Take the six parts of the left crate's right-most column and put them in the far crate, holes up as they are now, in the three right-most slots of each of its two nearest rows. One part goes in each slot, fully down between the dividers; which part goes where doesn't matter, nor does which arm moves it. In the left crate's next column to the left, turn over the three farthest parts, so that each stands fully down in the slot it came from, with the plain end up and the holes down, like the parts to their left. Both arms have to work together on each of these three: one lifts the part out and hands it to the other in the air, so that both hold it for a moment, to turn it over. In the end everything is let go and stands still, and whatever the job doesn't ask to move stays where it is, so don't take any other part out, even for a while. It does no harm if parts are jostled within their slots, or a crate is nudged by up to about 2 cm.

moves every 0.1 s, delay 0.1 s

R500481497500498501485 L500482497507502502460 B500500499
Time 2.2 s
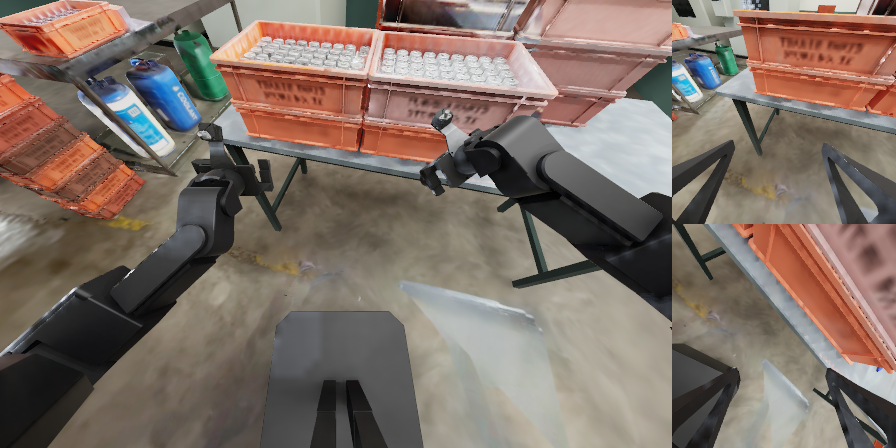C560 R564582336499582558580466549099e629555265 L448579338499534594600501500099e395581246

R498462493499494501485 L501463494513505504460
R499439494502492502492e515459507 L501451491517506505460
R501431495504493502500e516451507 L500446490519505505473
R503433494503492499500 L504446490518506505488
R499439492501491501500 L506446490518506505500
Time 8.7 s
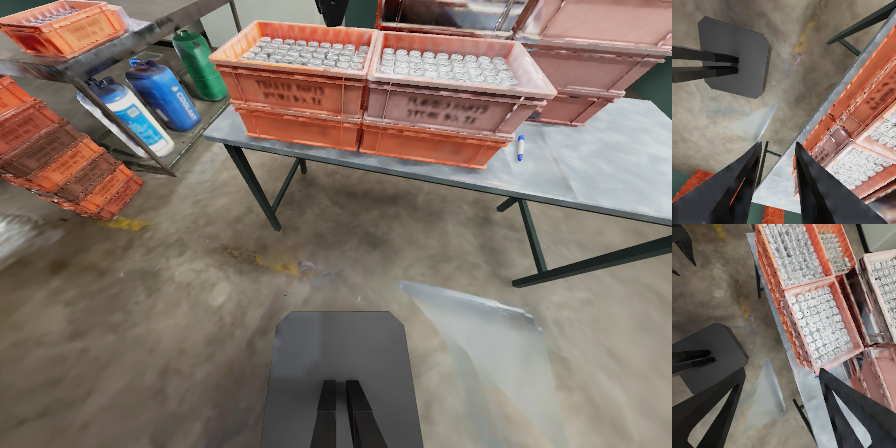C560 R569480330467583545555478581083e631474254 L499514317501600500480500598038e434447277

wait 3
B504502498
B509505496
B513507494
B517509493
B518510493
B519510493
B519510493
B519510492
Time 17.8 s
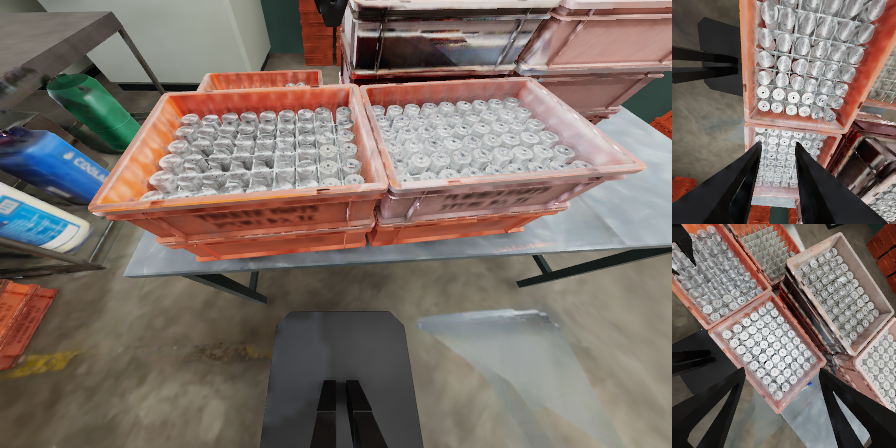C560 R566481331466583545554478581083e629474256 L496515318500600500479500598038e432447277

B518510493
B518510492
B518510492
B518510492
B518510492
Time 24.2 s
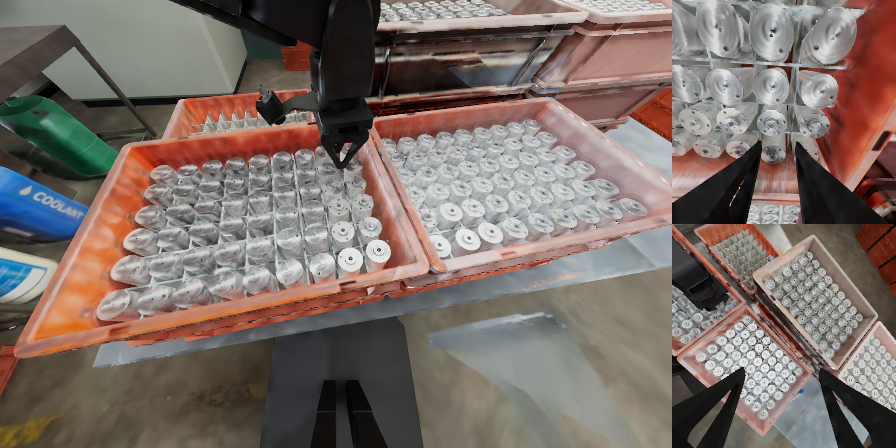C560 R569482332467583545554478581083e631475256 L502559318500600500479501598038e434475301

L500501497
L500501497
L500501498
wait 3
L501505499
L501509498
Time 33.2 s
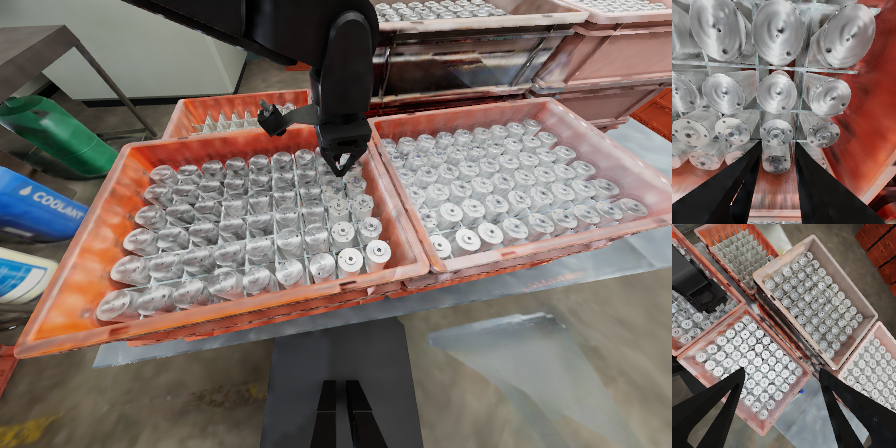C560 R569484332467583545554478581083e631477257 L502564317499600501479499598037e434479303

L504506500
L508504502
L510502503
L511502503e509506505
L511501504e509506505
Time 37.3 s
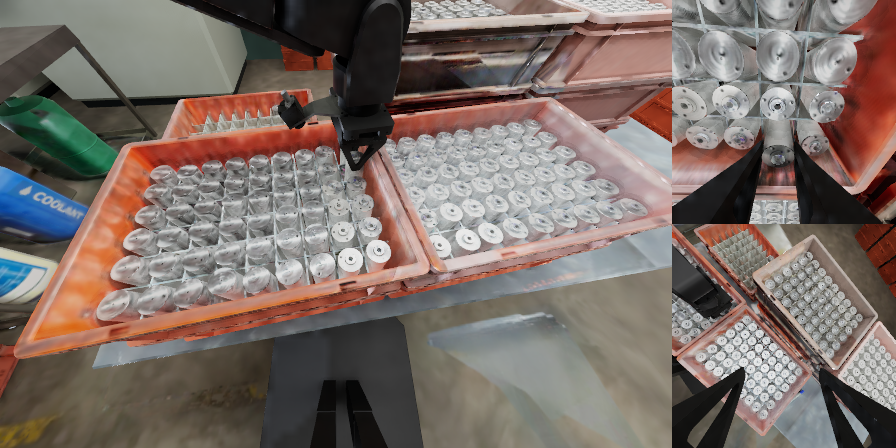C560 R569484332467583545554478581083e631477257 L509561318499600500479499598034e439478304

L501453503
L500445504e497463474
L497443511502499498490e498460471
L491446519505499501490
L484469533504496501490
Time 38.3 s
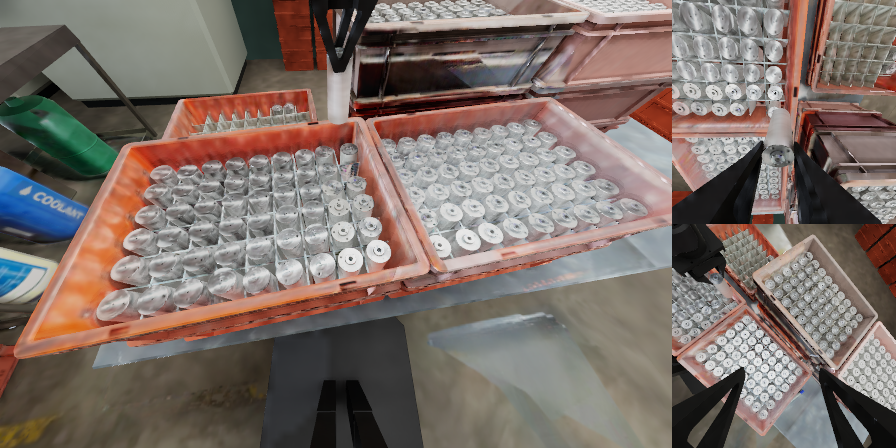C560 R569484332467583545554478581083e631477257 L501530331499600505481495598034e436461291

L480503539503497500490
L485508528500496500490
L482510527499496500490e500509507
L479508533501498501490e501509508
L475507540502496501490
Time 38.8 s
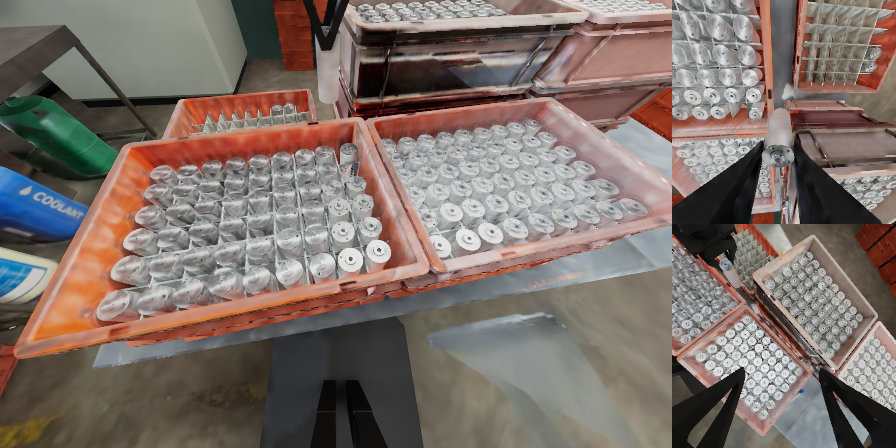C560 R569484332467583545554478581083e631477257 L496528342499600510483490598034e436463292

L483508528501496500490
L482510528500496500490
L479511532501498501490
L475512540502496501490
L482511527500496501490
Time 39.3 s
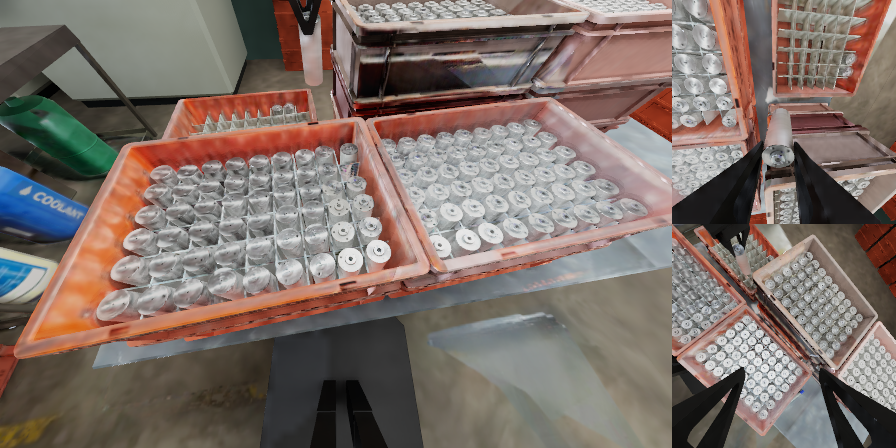C560 R569484332467583545554478581083e631477257 L488528356499599514483486598034e436467296

L484516525499497500490
L483523527497499500490
L480531533497497501490
L488524523498497501490
L491527515496497500490
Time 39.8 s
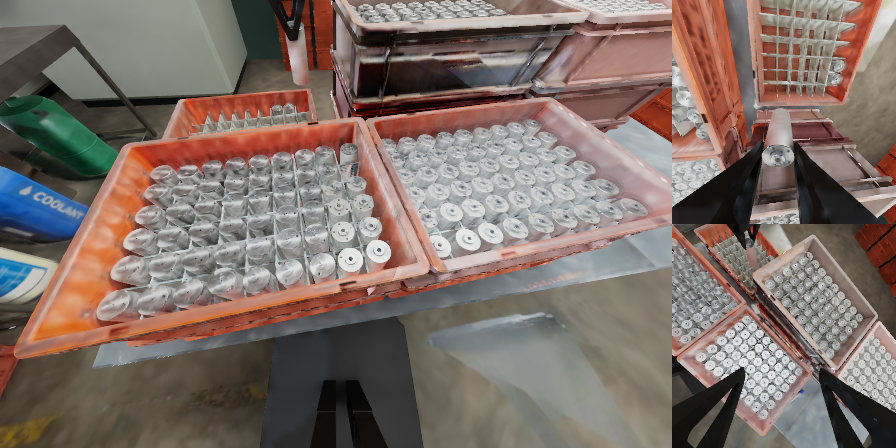C560 R569484332467583545554478581083e631477257 L481534368499599512481488597034e438475302

L492534511494499500490
L491546513492499500490
L494537508493499501490
L496534505496498501490
L497534503497499500490
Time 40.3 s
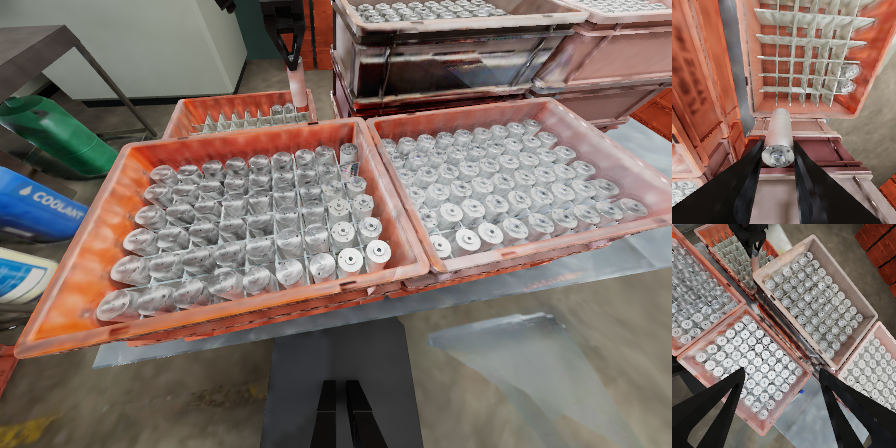C560 R569484332467583545554478581083e631477257 L478547372500600504481496598034e441485308

L497544501495500501490
L497539499495499501490
L499534499497499501490
L498528501
L498530499
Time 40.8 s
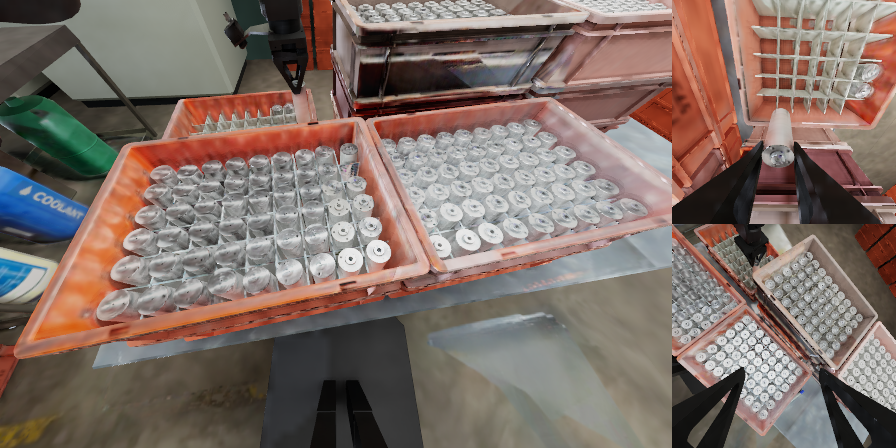C560 R569484332467583545554478581083e631477257 L478558373502600501481499598034e442492310

L497532497498500502490e497521506
L498526497498500502490e497519505
L503520497
L501516500
L500515501
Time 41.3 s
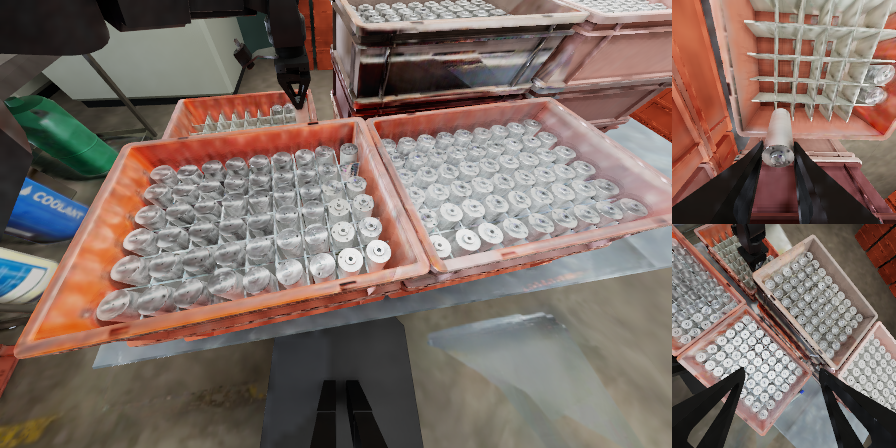C560 R569484332467583545554478581083e631477257 L478566373500600501482499598034e442497312

L498516503
L500517503
L502516502
L501514501
L500511500
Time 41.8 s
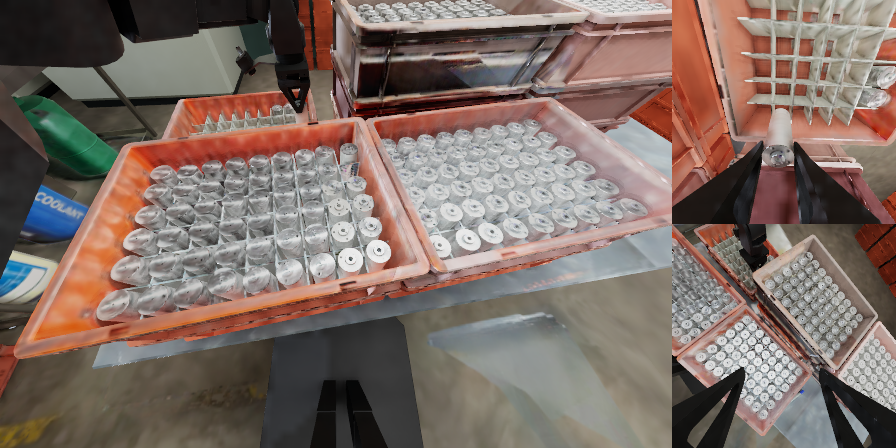C560 R569484332467583545554478581083e631477257 L477569375500600501481499598033e443499313

L500509499
L501509499
L501509498
L501509499
L501508499
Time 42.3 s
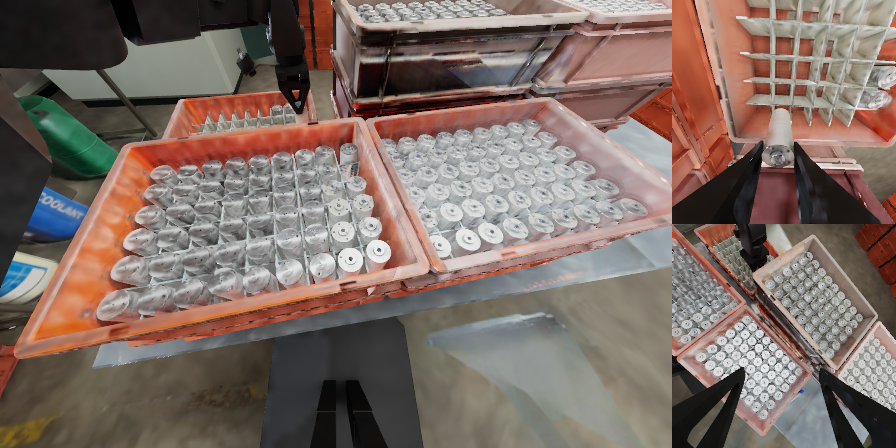C560 R569484332467583545554478581083e631477257 L477570375500600500481500598033e443500313

L500505500
hold
hold
hold
L500503500
L502506500
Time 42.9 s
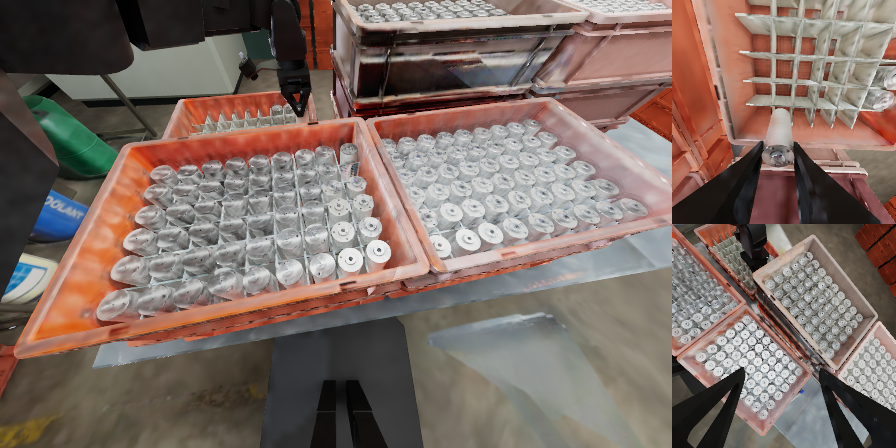C560 R569484332467583545554478581083e631477257 L477572375500600500481500598033e443501313

L502507499
L502507499
L501505499
L501505499
L501505499
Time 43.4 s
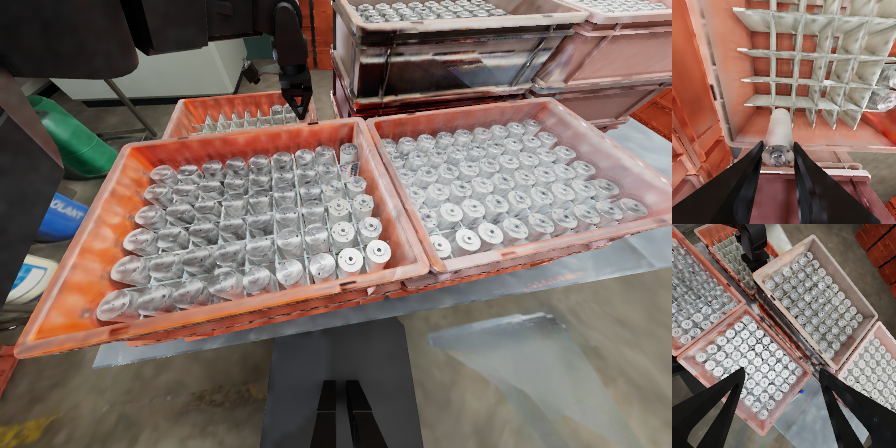C560 R569484332467583545554478581083e631477257 L478574375500600500481500598033e444502314

L501506499
L501507499
L500508499e498508501
L499509500e498509501
L501508500
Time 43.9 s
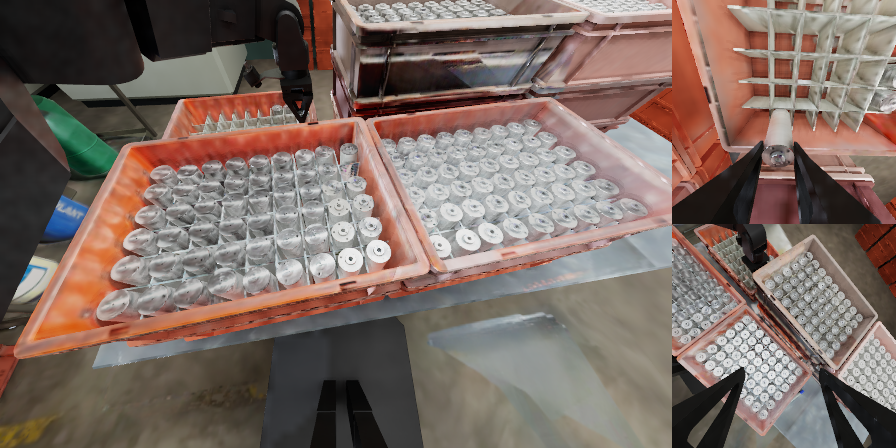C560 R569484332467583545554478581083e631477257 L478576375499600500481500598033e444503314

L499506501
L499506501
L500507501
L500507501
L500508500
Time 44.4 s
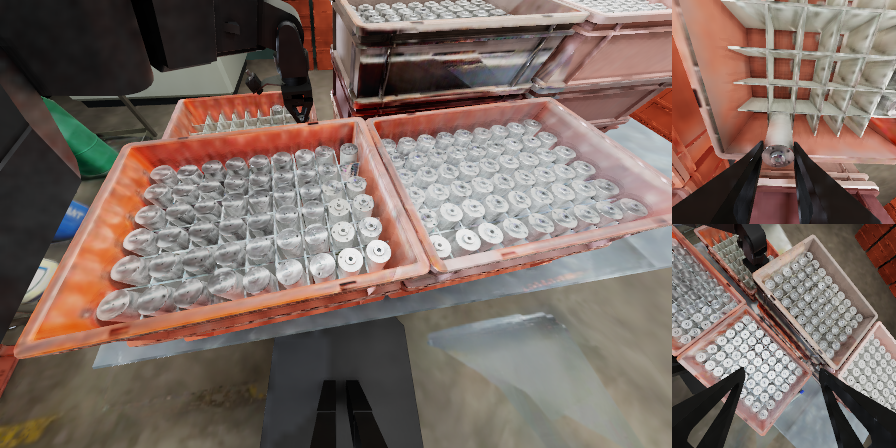C560 R569484332467583545554478581083e631477257 L478579375500600500481500598033e444506314

L500508500
L500507500
L500508500
L500508500
L500508499
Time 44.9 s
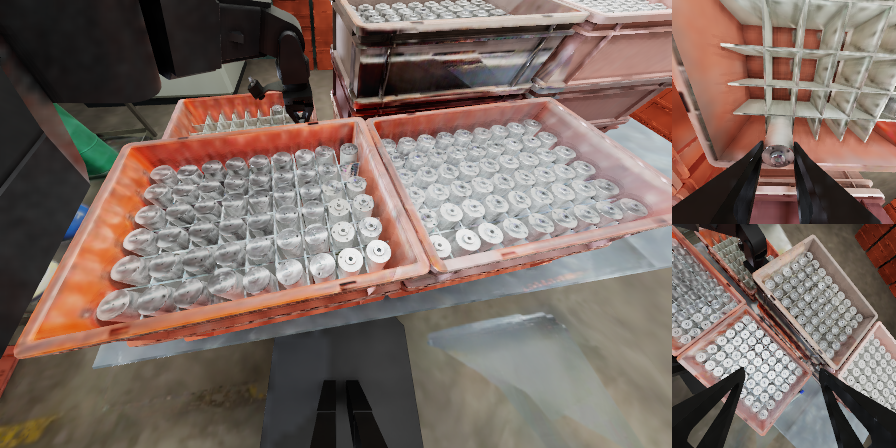C560 R569484332467583545554478581083e631477257 L478582376500600500481500598033e445508315

L500508499
L500509500
L500508500
L500508499e498509501
L500508499e497509501
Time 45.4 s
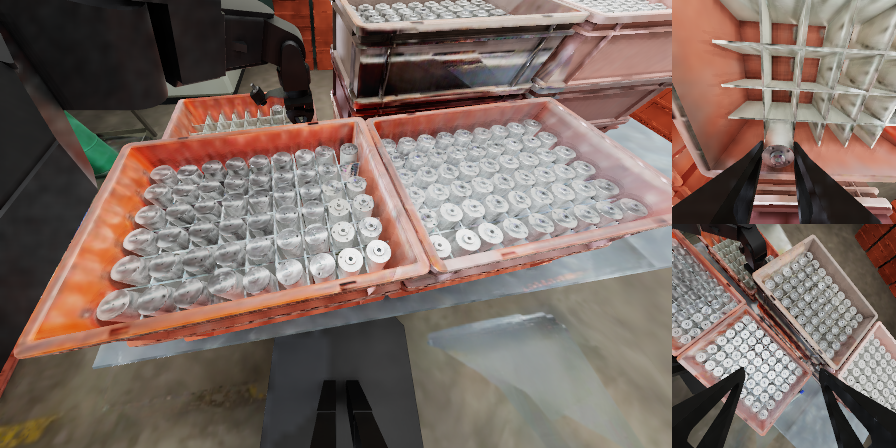C560 R569484332467583545554478581083e631477257 L478586376500600500481500598033e445510315

L500508498
L498508500
L498506501
L499506501
L500508499
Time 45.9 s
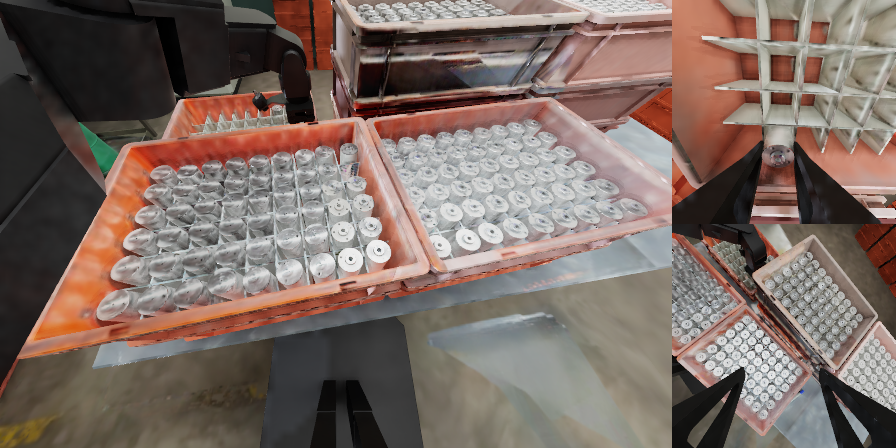C560 R569484332467583545554478581083e631477257 L478589376500600500481500598033e445513315

L500509499
L499508499
L499508500
L499508500
L499508499
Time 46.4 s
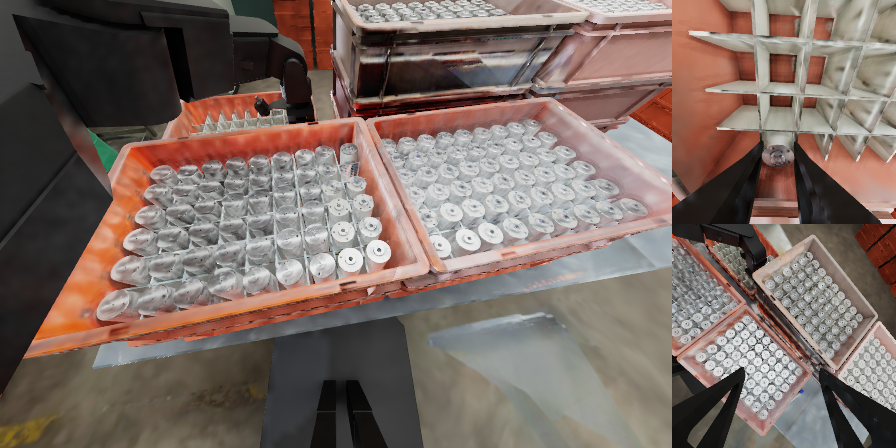C560 R569484332467583545554478581083e631477257 L478592376500600500481500598033e445514316

L499506499
L499503499
hold
hold
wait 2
L499501500500500501514
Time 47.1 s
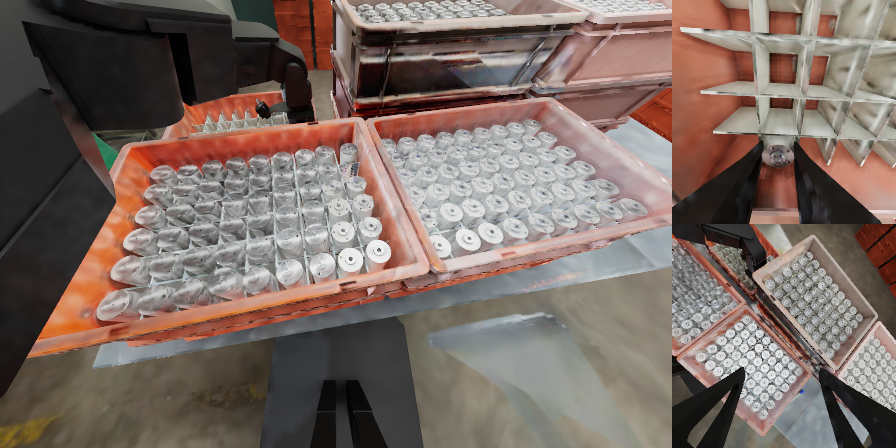C560 R569484332467583545554478581083e631477257 L478593375500600500481500598033e446515316

L500501500500500500506
L501499500
L500498499
L500482499
L500466500
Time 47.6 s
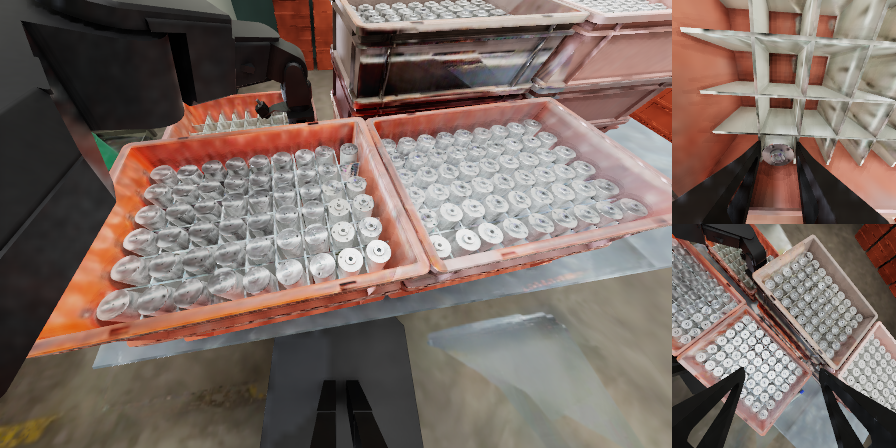C560 R569484332467583545554478581083e631477257 L478593375500600500480500598039e445514315

L502445502
L499434504
L498433504
L500436502503501500500
L502438497504500500500e498456488
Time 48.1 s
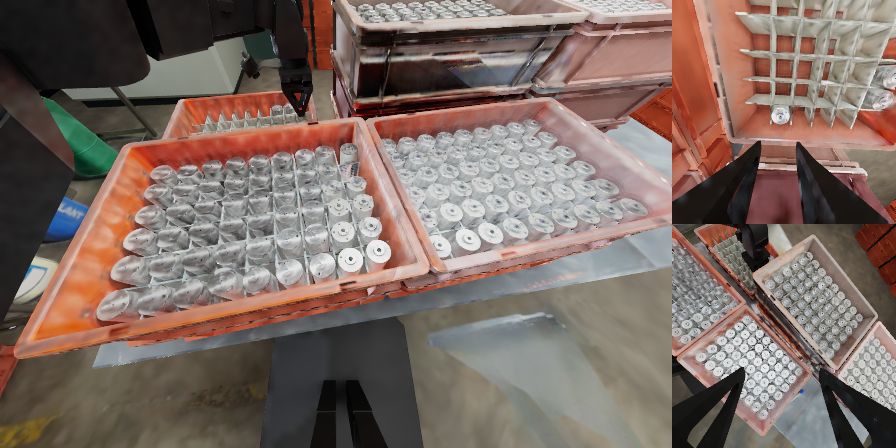C560 R569484332467583545554478581083e631477257 L478569375499600499480500598039e443501313

L504437491503500499500e496452484
L503447476503501503500
L512462463502500501500
L514482454501503502500
L517492455500504501500
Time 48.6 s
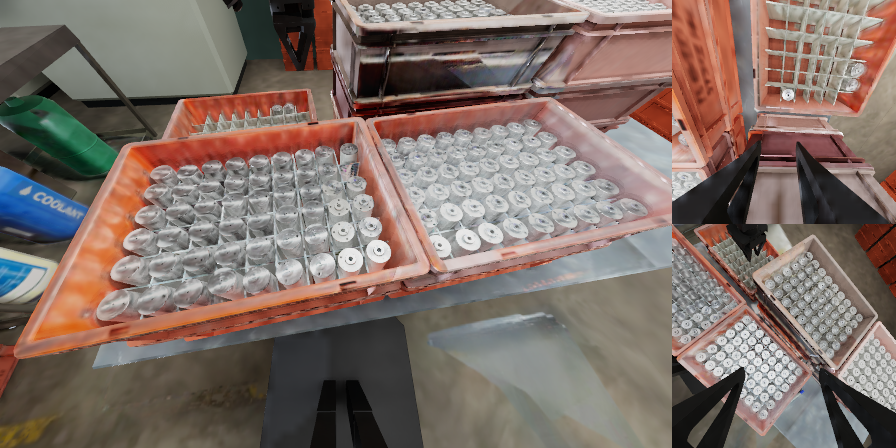C560 R569484332467583545554478581083e631477257 L483544367500600505477495597039e439482306

L516498457499504501500e491477484
L507500472500503501500e496484489
L506497472
L509497468
L511497460500502501500
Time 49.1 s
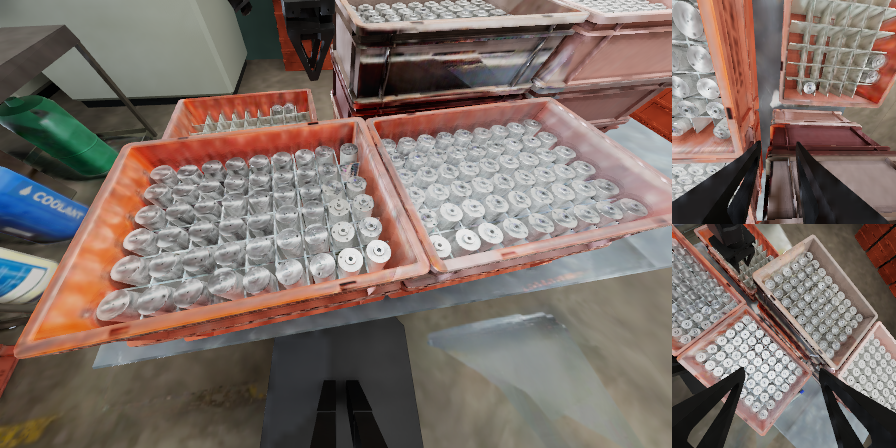C560 R569484332467583545554478581083e631477257 L491542353500600506479494598039e436474300

L508498471
L508498471500502501500
L510498469
L513495460501502501500
L509496472
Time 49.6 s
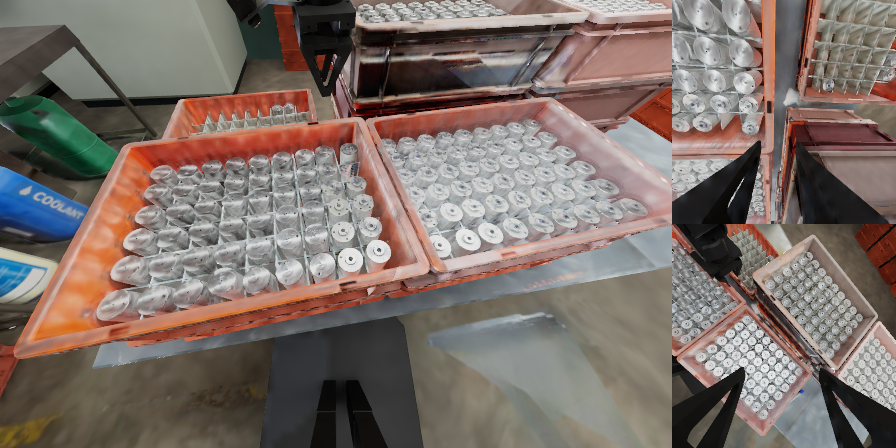C560 R569484332467583545554478581083e631477257 L496542339498600507478493597039e435468296

L509504472
L512509470501501500500
L509519473
L506525483500504501500e501513510
L501527493e497520514
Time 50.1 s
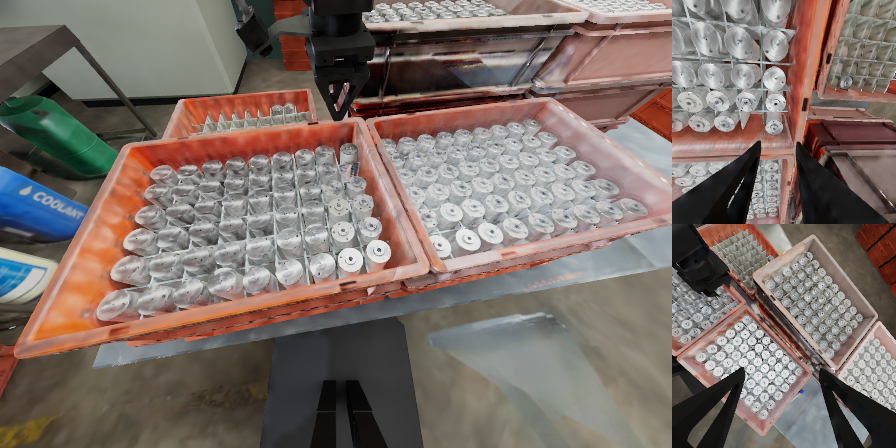C560 R569484332467583545554478581083e631477257 L501546329498599510479490597039e436466295

L502527491496501499500
L500514493
L500510497
L499512498
L499515496e495516509
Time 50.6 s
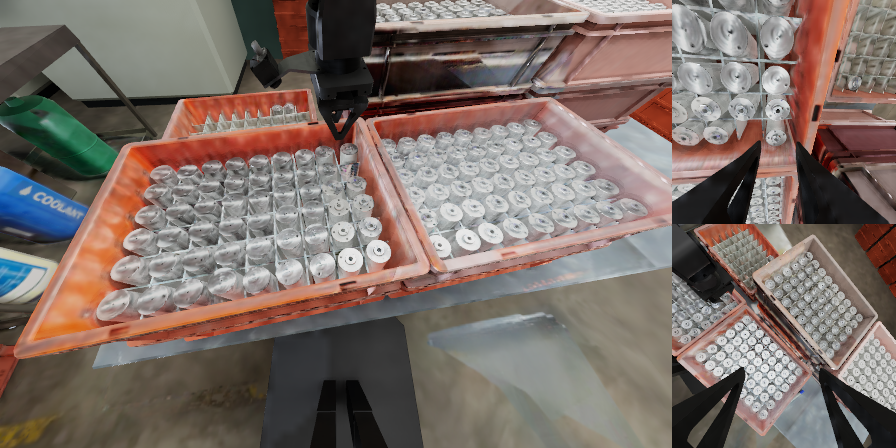C560 R569484332467583545554478581083e631477257 L501553328499600509480490597039e436471299

L498514496e493517508
L501513493
L499508497
L499507498
L498509497
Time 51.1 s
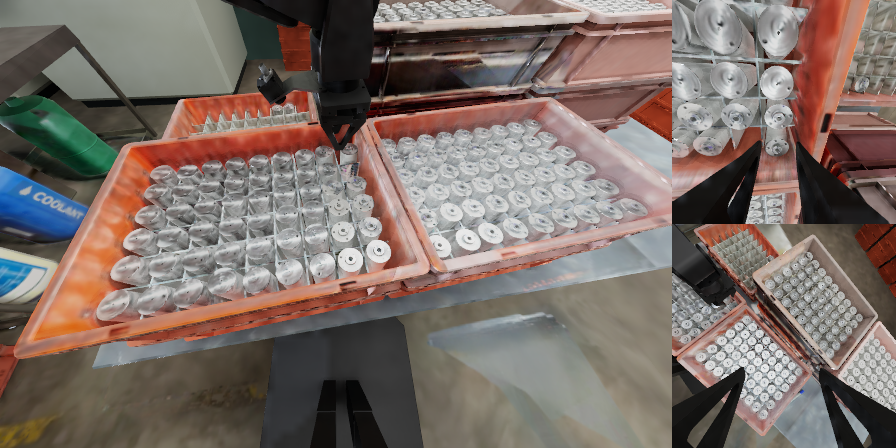C560 R569484332467583545554478581083e631477257 L501558328498600509480491598039e436475301

L498507497
L498505496e495508503
L498504497e495507502
L499503496
L499501497
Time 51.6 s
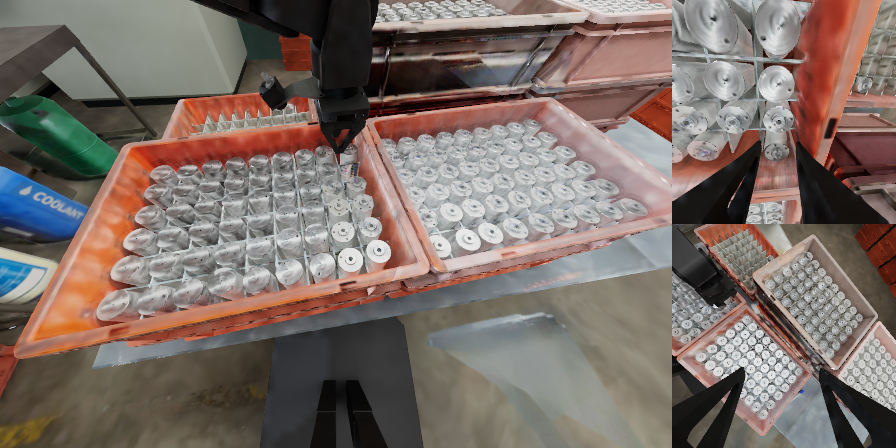C560 R569484332467583545554478581083e631477257 L501560328498600509480491598039e435477302

L499501497
L499501497
L500501498
hold
hold
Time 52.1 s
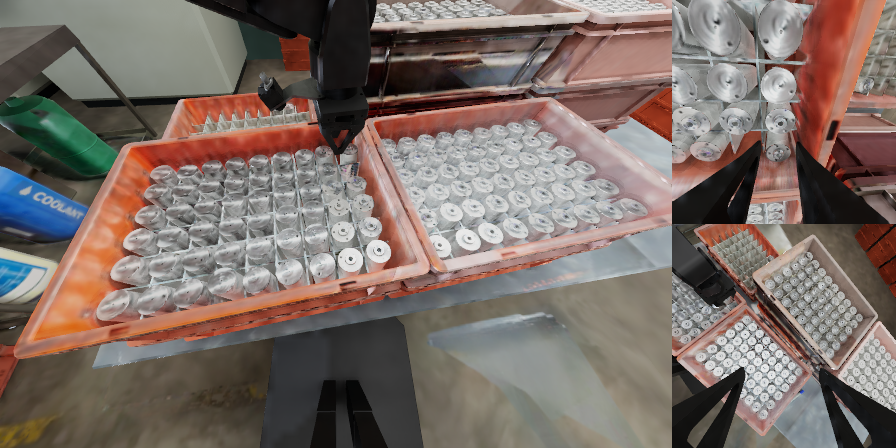C560 R569484332467583545554478581083e631477257 L501560328498600508480491598039e435477302

hold
L499506500
L498510500
L498512499
L498511500
L500510501
L500510501e500511505
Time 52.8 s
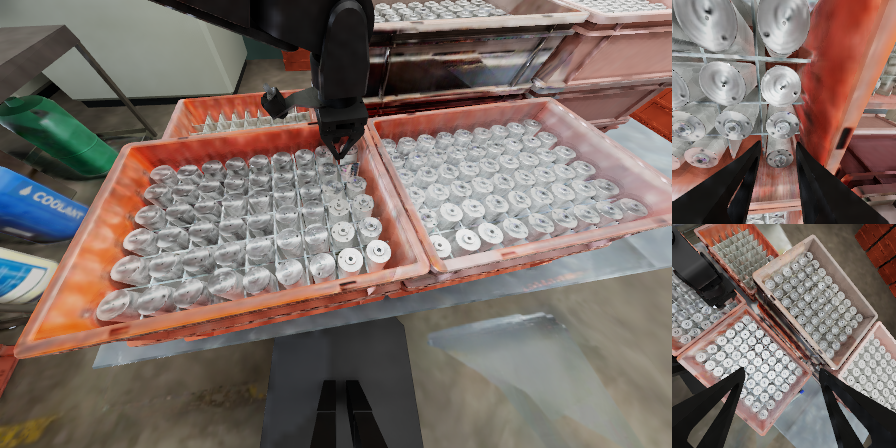C560 R569484332467583545554478581083e631477257 L502563327499600508480492598039e435480304

L504508502e503511506
L508506501
L509500503
L509499504
L511499504
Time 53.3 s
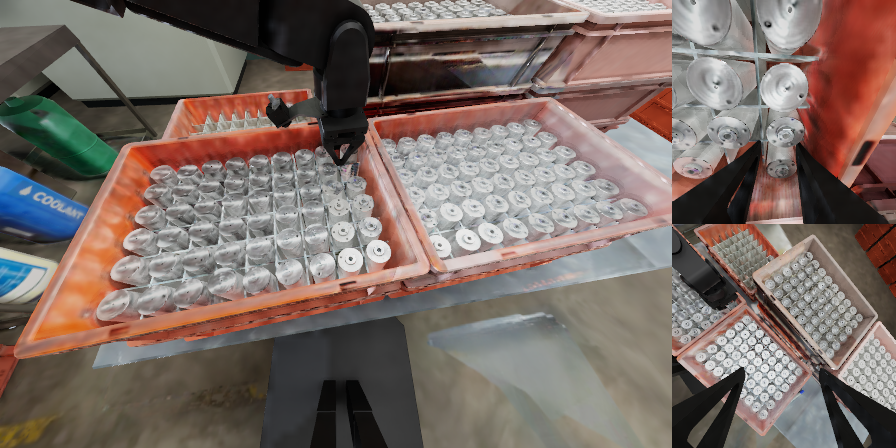C560 R569484332467583545554478581083e631477257 L502566327499600507480493598039e435483305

L511500505
L509500504
L507500503
L505500502
L504500502
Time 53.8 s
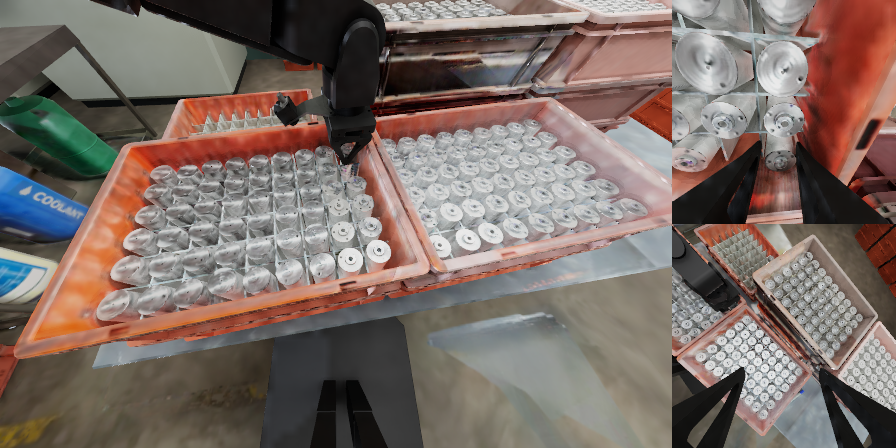C560 R569484332467583545554478581083e631477257 L505566328499600508480492598039e437483306

L503500502
L503500502
L503500502
L503500501
hold
hold
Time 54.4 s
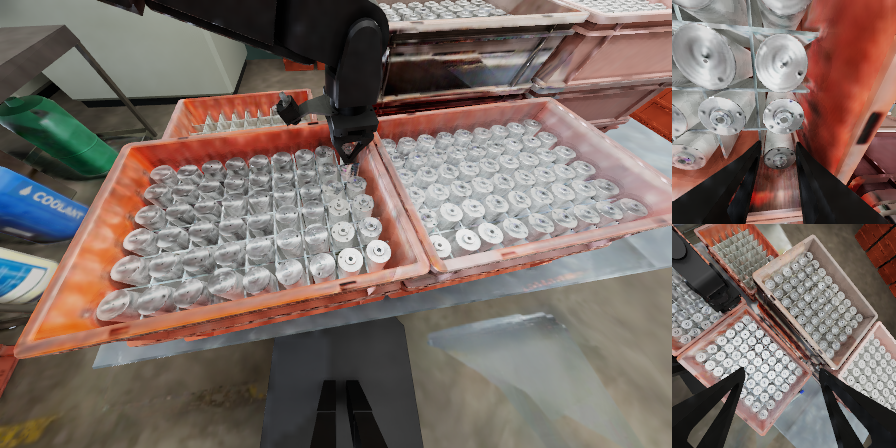C560 R569484332467583545554478581083e631477257 L506566328498600508480491598039e438483306

hold
hold
L501501500500500500479
L502501501500500500479
L502500501500500500484
L501500500500500500484
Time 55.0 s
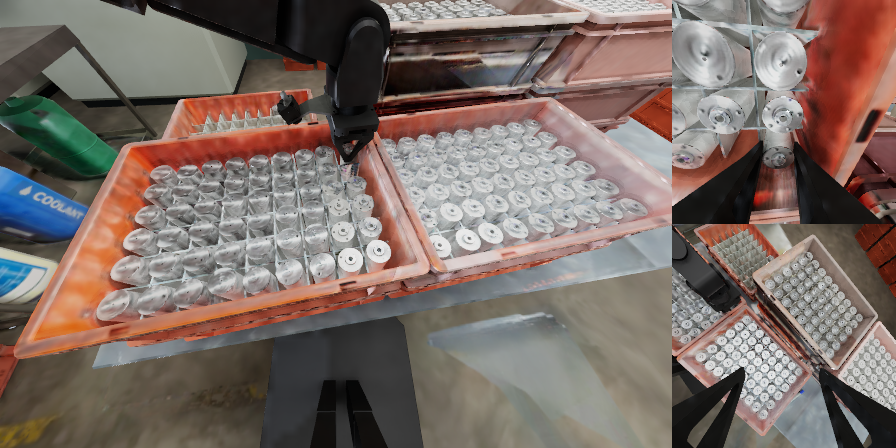C560 R569484332467583545554478581083e631477257 L506566329498600508480491598034e439483306

L501494500500500500484
L501487500
L501468502
L501451503
L502436504504500498490e497456474
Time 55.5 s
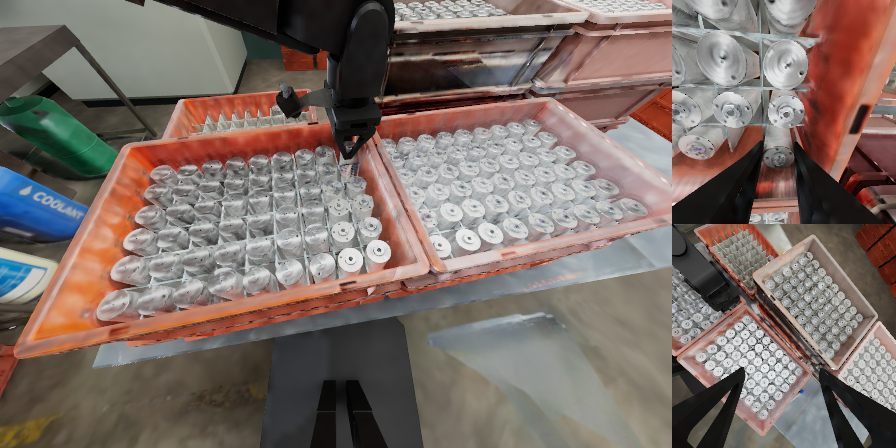C560 R569484332467583545554478581083e631477257 L506561328496600505480494598034e439480305

L502434504504500498490e500453470
L495436509505500500490
L493440513505499500490
L488456523505498499490e498475478
L481469532506498498490e497480482
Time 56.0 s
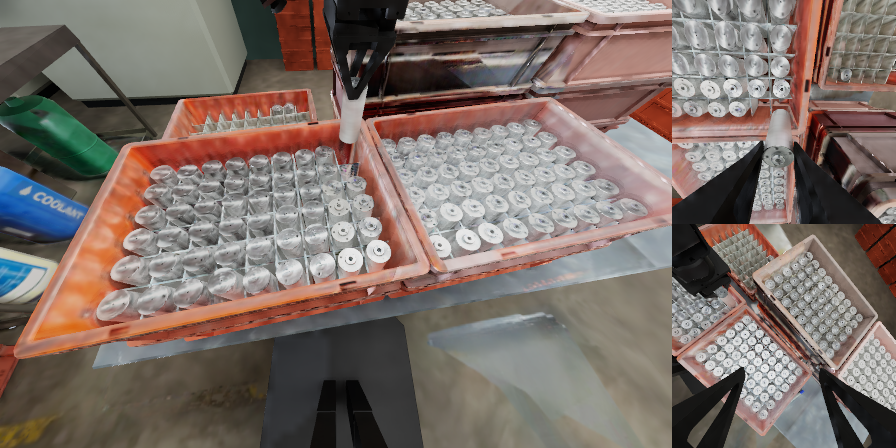C560 R569484332467583545554478581083e631477257 L506535328497600506483494598033e438466295

L472481537506496501490
L472490536504496500490
L472493537504496499490
L471497537503496499490
L469503536502496500490e495507504
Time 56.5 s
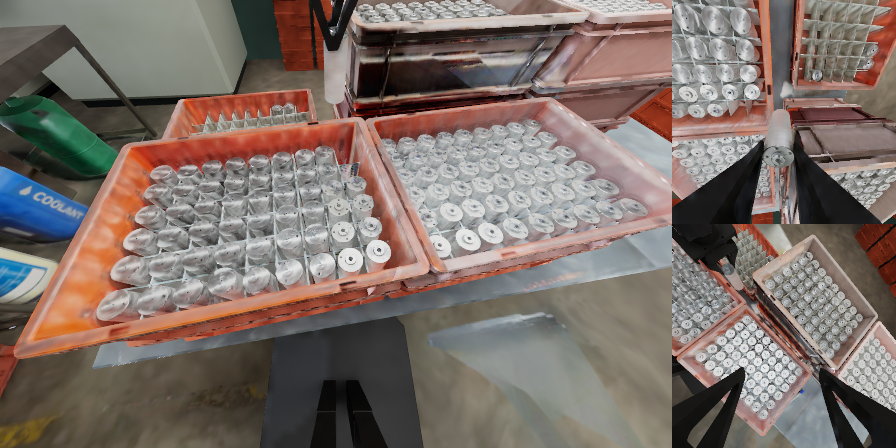C560 R569484332467583545554478581083e631477257 L498528342498599512483488598033e437463293

L470504536502496500490e496507504
L470503536503496501490
L473512532501497500490
L474521529498497499490
L475526526497497499490
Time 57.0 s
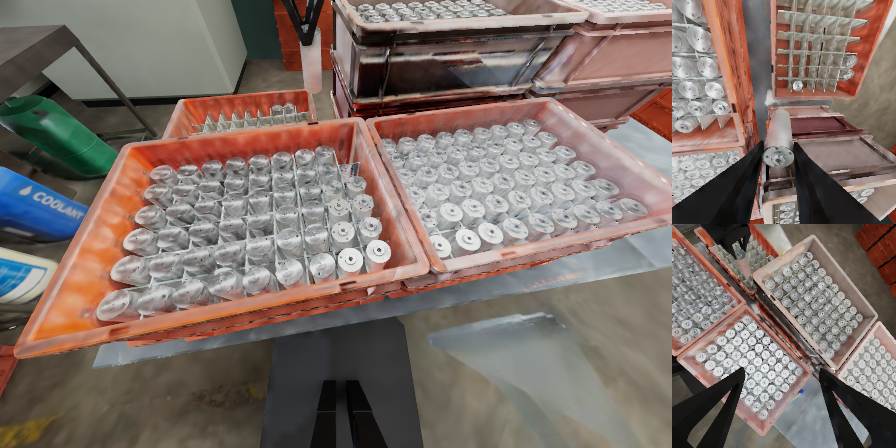C560 R569484332467583545554478581083e631477257 L488532356498599513483487598033e436469297

L480530520497497499490
L485532513496498499490
L488534509495499500490
L490536507496499500490
L492537505e495525511
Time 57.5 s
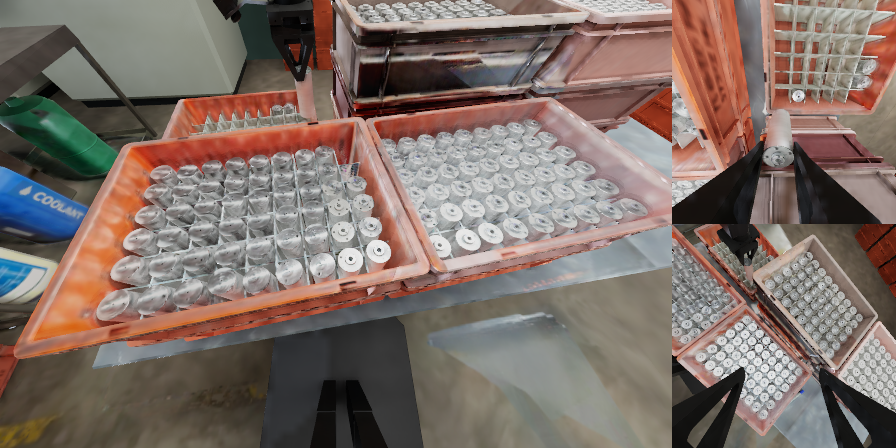C560 R569484332467583545554478581083e631477257 L482548362500600504483496598033e436480304

L494535502498499500490e493525509
L499521498
L498515500
L497511504
L496515502
